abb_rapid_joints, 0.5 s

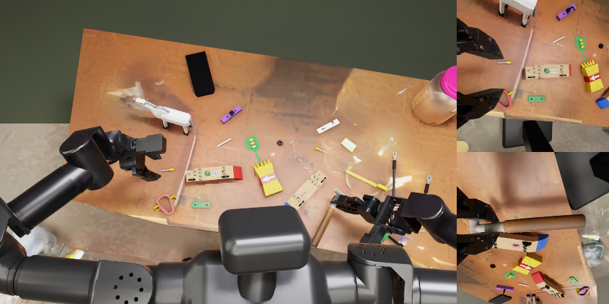R joints -34 -101 81 -119 42 -19 -1, 255 -315 89, 34 52 -78, 45 64 62, 19. L joints -95 84 -106 -128 27 36 -56, 352 270 180, 2 -34 -94, -100 -3 -1, 54. Camera 13 58 1315, 32 -1 -95, -1 -100 1
T_ROB_R: MoveAbsJ [-33.9,-101.5,80.5,-118.8,41.7,-19.3,-1.0], vmax, fine, tool0;
T_ROB_R: g_MoveTo 18.5;
T_ROB_L: MoveAbsJ [-95.1,84.0,-105.6,-127.6,27.0,36.2,-55.6], vmax, fine, tool0;
T_ROB_L: g_MoveTo 53.7;

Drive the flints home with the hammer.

T_ROB_R: MoveAbsJ [-33.9,-104.1,80.5,-124.9,34.3,-10.9,13.4], vmax, fine, tool0;
T_ROB_R: g_MoveTo 0.0;
T_ROB_L: g_MoveTo 54.6;
